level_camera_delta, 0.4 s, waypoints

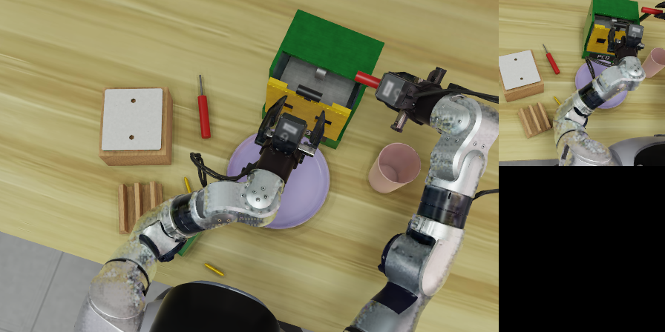R 210 720 321, -36 70 61, -35 50 -79, 23. L 81 740 291, 40 21 89, -91 0 41, 57. Camera 978, 0 97 26, 100 0 0

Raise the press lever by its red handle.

R501496504501500499499 L500500500500499500501
